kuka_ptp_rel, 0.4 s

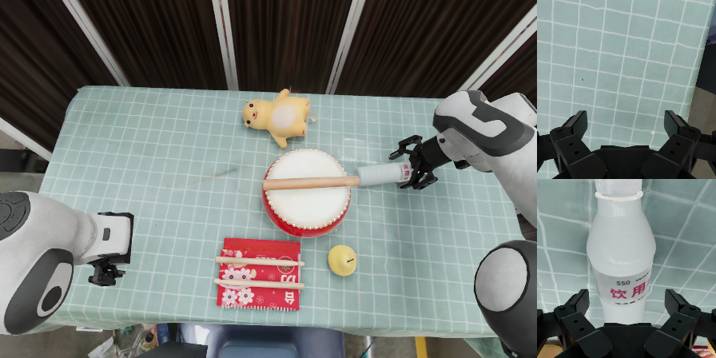R joints -19 46 2 -88 25 116 1, 631 -348 48, -13 47 -88, -98 -22 2, 85. L joints -13 -26 33 -168 24 143 32, 314 331 150, 0 0 -100, -98 -19 0, 85. Camera 262 -3 827, 36 3 -93, 11 -99 1

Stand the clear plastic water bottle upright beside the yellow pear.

R: PTP_REL {A1 0.20, A2 1.08, A3 -0.06, A4 0.48, A5 -0.27, A6 0.51, A7 -0.12}
R: GRIP(84.5)
L: GRIP(84.9)
